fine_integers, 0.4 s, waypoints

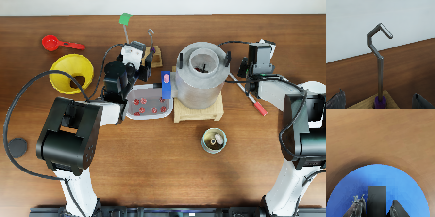R 504 -276 51, 64 -26 -72, -34 -94 4, 13. L 508 106 139, 91 -37 -19, -38 -93 1, 55. Camera 30 33 898, 35 1 -94, 1 -100 -1
50399,-27551,5143,27322,-4588,10919,1257,50776,10567,13940,22047,-4232,18127,5467

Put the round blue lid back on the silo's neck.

52639,-24705,16903,26926,-4781,12121,0,50798,10469,14328,22007,-4254,18196,5471
